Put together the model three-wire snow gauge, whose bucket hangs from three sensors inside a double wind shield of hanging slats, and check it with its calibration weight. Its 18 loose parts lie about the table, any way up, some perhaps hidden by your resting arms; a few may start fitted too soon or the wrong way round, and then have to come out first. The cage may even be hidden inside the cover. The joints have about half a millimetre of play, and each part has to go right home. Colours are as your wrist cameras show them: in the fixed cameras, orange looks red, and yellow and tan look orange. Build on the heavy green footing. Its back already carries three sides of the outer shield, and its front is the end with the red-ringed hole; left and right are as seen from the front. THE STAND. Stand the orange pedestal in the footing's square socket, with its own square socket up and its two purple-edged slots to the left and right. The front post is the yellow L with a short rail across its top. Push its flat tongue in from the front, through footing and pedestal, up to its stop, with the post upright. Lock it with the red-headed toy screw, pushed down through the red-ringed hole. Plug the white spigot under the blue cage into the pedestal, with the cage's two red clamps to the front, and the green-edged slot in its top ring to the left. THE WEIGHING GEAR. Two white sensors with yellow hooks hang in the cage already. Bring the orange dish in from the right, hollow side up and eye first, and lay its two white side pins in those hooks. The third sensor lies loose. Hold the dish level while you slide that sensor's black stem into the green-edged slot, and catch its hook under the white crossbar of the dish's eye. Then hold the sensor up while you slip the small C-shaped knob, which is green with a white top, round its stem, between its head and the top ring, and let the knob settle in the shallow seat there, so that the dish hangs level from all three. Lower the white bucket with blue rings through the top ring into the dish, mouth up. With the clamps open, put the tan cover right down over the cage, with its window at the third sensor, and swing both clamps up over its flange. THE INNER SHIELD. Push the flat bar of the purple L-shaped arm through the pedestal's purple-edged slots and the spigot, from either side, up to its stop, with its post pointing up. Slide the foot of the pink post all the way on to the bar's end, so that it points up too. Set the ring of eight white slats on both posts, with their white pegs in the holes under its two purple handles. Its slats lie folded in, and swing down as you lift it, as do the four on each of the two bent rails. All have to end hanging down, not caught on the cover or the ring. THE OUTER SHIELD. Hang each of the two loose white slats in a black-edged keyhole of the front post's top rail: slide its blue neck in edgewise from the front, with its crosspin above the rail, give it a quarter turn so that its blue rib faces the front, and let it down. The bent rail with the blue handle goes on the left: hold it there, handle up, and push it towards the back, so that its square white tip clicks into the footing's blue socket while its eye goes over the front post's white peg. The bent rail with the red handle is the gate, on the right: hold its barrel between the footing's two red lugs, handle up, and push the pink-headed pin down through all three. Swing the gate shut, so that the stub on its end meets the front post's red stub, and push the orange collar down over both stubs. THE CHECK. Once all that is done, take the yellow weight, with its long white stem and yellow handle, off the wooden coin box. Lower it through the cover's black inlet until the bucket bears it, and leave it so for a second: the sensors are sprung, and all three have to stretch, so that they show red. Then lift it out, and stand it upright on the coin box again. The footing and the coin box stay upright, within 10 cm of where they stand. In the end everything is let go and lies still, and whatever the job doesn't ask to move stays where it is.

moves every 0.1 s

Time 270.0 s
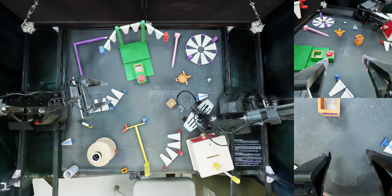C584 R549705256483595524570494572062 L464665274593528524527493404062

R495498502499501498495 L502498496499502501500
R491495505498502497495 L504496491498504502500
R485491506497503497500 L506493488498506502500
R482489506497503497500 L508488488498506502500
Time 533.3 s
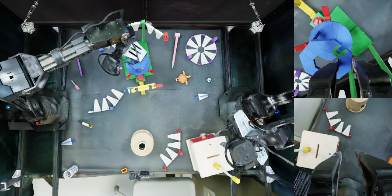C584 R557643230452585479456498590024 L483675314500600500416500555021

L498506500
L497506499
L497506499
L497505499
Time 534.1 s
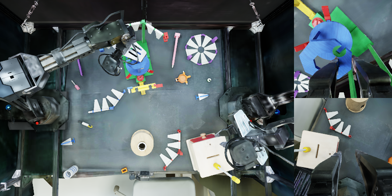C584 R557643230452585479456498590024 L482676314499600500416500555021

hold
hold
L500501500
L499502499
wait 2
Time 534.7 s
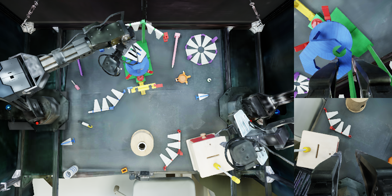C584 R557643230452585479456498590024 L482677314499600499416499555021

hold
L500498500
L500498500
hold
hold
L501499500
hold
L502499500
L502499500
L502499500
L502499500
L502499500
L502498500
L501498500
L502498500
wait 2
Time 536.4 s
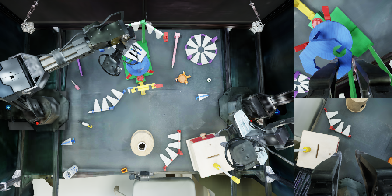C584 R557643230452585479456498590024 L482677314499600500416500555021

hold
hold
hold
L500501499
hold
hold
hold
hold
L500502499
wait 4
L499502499
L499503499
L499502499
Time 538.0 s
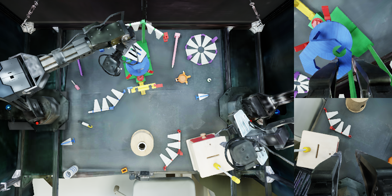C584 R557643230452585479456498590024 L482677314499600500416500555021

hold
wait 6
L501501499
L501502499
L501501499
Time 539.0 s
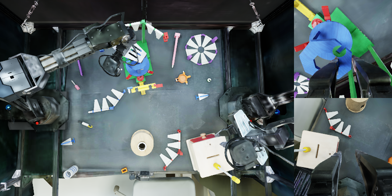C584 R557643230452585479456498590024 L482678313499600499416500555021

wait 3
L501502500
L500503500
L500502501
hold
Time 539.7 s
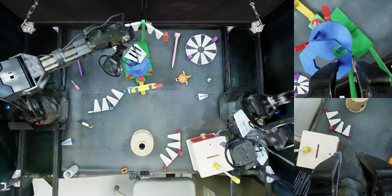C584 R557643230452585479456498590024 L482679313499600500416500555021

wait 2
L500504500
L500507501
L500507501
L500508500
L500510500
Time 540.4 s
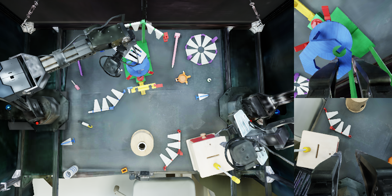C584 R557643230452585479456498590024 L482680313500600500416500555021

L499510500
L499510501
L498510501
L498508501
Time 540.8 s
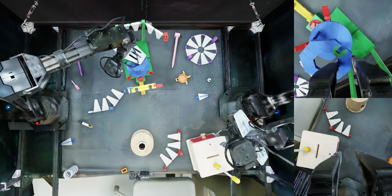C584 R557643230452585479456498590024 L482683313500600500416500555021

L498506501
L499504501
L499503501
L499503501
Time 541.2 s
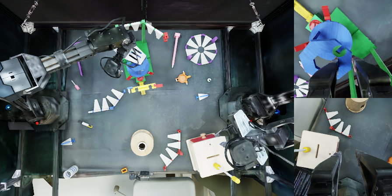C584 R557643230452585479456498590024 L482683313500600500416500555021

L499502501
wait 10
L499500500
hold
hold
hold
hold
L500500500500500500514
L500500500500500500513
L500500500500500500510
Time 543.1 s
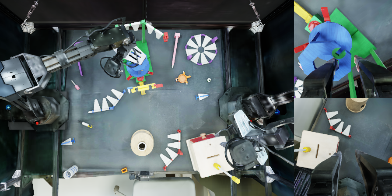C584 R557643230452585479456498590024 L482684313499600499416499555032

L501498500
L501498500
L501498500
L501498500
L501498500
L501498500
L501498500
L501498500
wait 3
L501498500
hold
hold
L500483499
L499468499
L493458482500493500500
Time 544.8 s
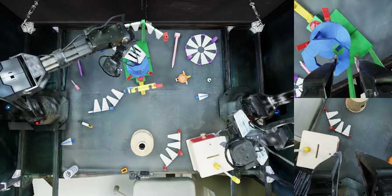C584 R557643230452585479456498590024 L481679313498600499415499553032

L488456466500487500500
L485463459500486501500
L483474459499488502500
L481481464499488503500
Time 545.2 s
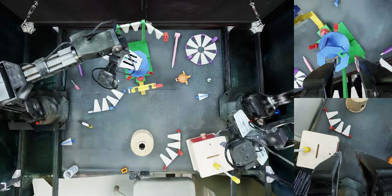C584 R557643230452585479456498590024 L477666300498600499408499538032

L486489476499492502500
L484491476499491502500
L480491472499488503500
L477488467500487503500
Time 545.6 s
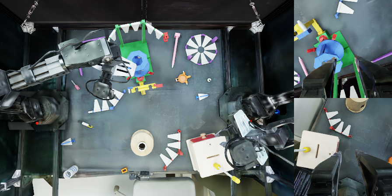C584 R557643230452585479456498590024 L472661293497600498404497527032

L485494475500493502500
L486501474500491503495
L483507470500485504495
L486507474500487504500
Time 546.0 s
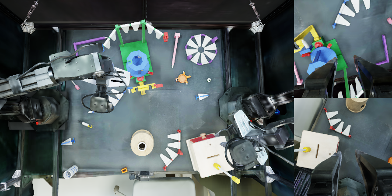C584 R557643230452585479456498590024 L467659283495600498401495512029

L488514473500487504500
L489521471500484504500
L492519477500488503500
L492521475501488504500
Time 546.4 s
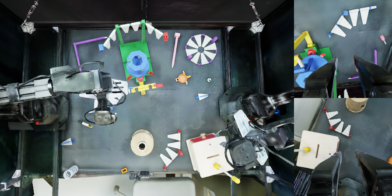C584 R557643230452585479456498590024 L463664273492600498401492493028

L489525473502484504500
L491522477501488503500
L489523477502488503500
L486525476503484504500
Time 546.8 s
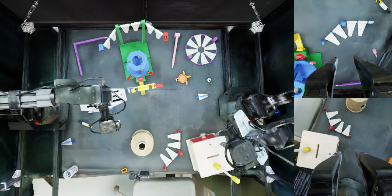C584 R557643230452585479456498590024 L460671265489599498404489474028

L488522480502487504500
L486523478502488504500
L482525477503484504500
L485521481503488503500
